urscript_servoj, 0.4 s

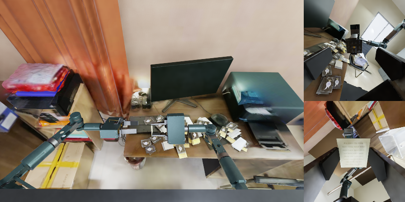R joints -86 92 86 -67 84 81 19, 469 -17 205, 5 99 -13, -60 -7 -79, 51. L joints -99 -82 115 -70 -107 69 71, 476 81 216, 0 -100 0, -83 0 56, 80. Torso joints 170. Base. Camera 108 -2 876, 63 0 -77, 0 -100 1
servoj([-1.5017, 1.6054, 1.5068, -1.1694, 1.4578, 1.4152, 0.3265]) # right
rq_move(93) # right
servoj([-1.7305, -1.4365, 2.0125, -1.2278, -1.8667, 1.2087, 1.2456]) # left
rq_move(0) # left
set_torso([0.170])
set_base([0.000, 0.000, 0.0000])

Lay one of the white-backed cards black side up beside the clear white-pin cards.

servoj([-1.4271, 1.6481, 1.5169, -0.9807, 1.5203, 1.4742, 0.1611]) # right
rq_move(107) # right
servoj([-1.7272, -1.4827, 2.0404, -1.2414, -1.8241, 1.1617, 1.2280]) # left
set_base([0.000, 0.000, -0.0005])
